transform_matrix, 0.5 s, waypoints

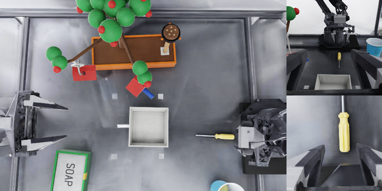R -39 -333 78, -2 38 -93, 100 -5 -5, 41. L 7 173 321, 2 -100 2, -100 -2 2, 57. Camera -6 -5 883, 14 -2 -99, 0 -100 2
right matrix: 0.064 0.998 -0.024 -0.039 0.924 -0.051 0.378 -0.333 0.376 -0.046 -0.926 0.078; gripper: 0.041
left matrix: 0.015 -1.000 0.021 0.007 0.020 -0.021 -1.000 0.173 1.000 0.015 0.020 0.321; gripper: 0.057

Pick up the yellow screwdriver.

right matrix: 0.043 0.999 0.015 -0.033 0.942 -0.045 0.333 -0.343 0.333 -0.001 -0.943 0.072; gripper: 0.040
